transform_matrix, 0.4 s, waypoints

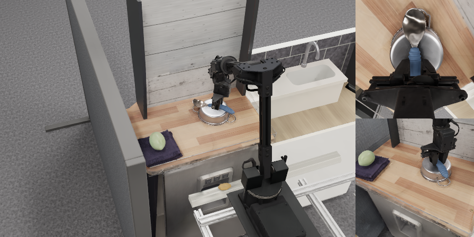R 338 -20 51, 0 -1 -100, 77 -64 0, 20. Camera -561 416 978, 67 -23 -71, -33 -95 0
matrix: 0.636 0.772 0.001 0.338 0.772 -0.636 -0.005 -0.020 -0.003 0.004 -1.000 0.051; gripper: 0.020

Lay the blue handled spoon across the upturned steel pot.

matrix: 0.635 0.772 -0.004 0.337 0.772 -0.635 -0.004 -0.020 -0.006 -0.001 -1.000 0.050; gripper: 0.038
